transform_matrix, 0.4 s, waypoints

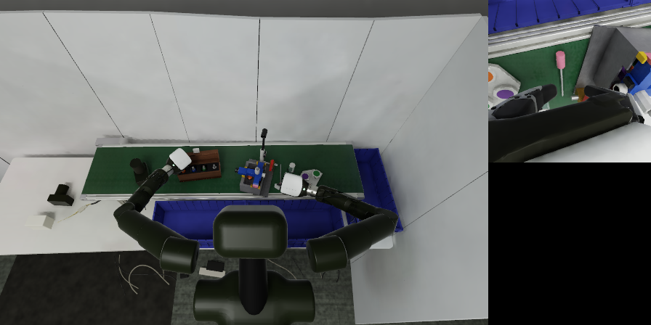R 383 -158 120, 49 17 -85, 8 97 24, 33, tips -6 121 172, -8 173 177, -15 118 112, -34 121 109, -54 124 107. L 519 351 78, 30 25 -92, 67 -74 2, 25, tips 6 128 167, 8 175 170, 20 125 109, 38 127 108, 58 129 106. Camera -161 9 1270, 51 2 -86, -1 -100 -2
right matrix: -0.866 0.081 0.494 0.383 0.187 0.968 0.168 -0.158 -0.464 0.238 -0.853 0.120; gripper: 0.033; thumb: -0.006 0.121 0.172; index: -0.008 0.173 0.177; middle: -0.015 0.118 0.112; ring: -0.034 0.121 0.109; little: -0.054 0.124 0.107
left matrix: 0.678 0.672 0.298 0.519 0.626 -0.740 0.246 0.351 0.386 0.020 -0.922 0.078; gripper: 0.025; thumb: 0.006 0.128 0.167; index: 0.008 0.175 0.170; middle: 0.020 0.125 0.109; ring: 0.038 0.127 0.108; little: 0.058 0.129 0.106

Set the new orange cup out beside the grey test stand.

right matrix: -0.866 0.081 0.494 0.383 0.186 0.968 0.168 -0.158 -0.464 0.238 -0.853 0.119; gripper: 0.040; index: -0.008 0.172 0.177
left matrix: 0.686 0.669 0.286 0.514 0.622 -0.743 0.248 0.349 0.378 0.008 -0.926 0.068; gripper: 0.000; thumb: 0.005 0.135 0.164; index: 0.007 0.167 0.168
